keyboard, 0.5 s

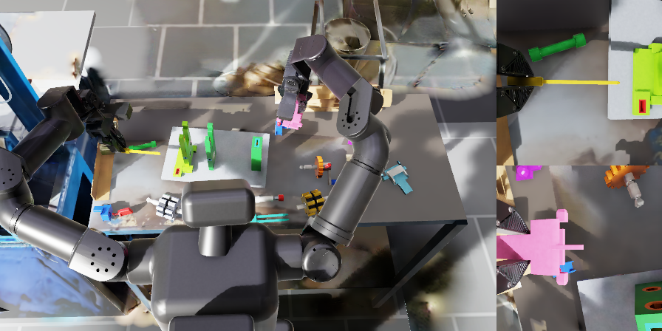R 148 1111 902, 7 97 24, -95 0 30, 30. L -427 1194 798, 23 97 -2, -10 0 -100, 12. Camera 1276, 0 85 52, 100 0 0

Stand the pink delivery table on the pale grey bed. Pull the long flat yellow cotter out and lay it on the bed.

R> a52 r5 s9 q3 x14 L> a9 f34 w1 x12
